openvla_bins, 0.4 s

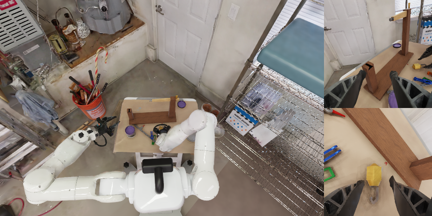R 1 164 1336, -7 -19 98, 62 -78 -11, 39. L -301 84 1164, 63 -39 67, 68 69 -24, 44. Camera 1283, 2 -50 -86

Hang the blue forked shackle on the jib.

141 108 98 132 100 135 119 144 134 136 137 112 167 134
